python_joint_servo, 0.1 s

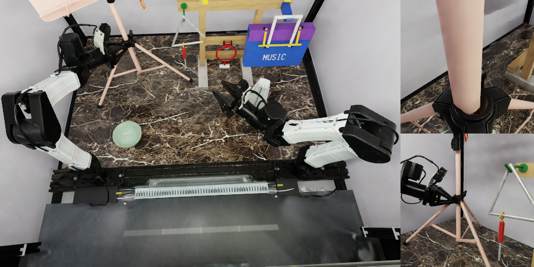R joints 62 76 23 65 12 -4, 226 -81 264, 66 72 20, 74 -67 0, 44. L joints 0 94 60 14 43 16, 462 280 221, 68 -69 -25, -72 -70 -2, 20. Camera -189 -3 878, 38 -1 -92, -4 -100 -1
right.servo_j([1.087, 1.333, 0.410, 1.142, 0.205, -0.064])
right.gripper.move(0.044)
left.servo_j([0.000, 1.649, 1.050, 0.243, 0.748, 0.279])
left.gripper.move(0.020)

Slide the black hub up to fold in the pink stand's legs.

right.gripper.move(0.045)
left.servo_j([0.001, 1.617, 1.105, 0.172, 0.754, 0.256])
left.gripper.move(0.000)
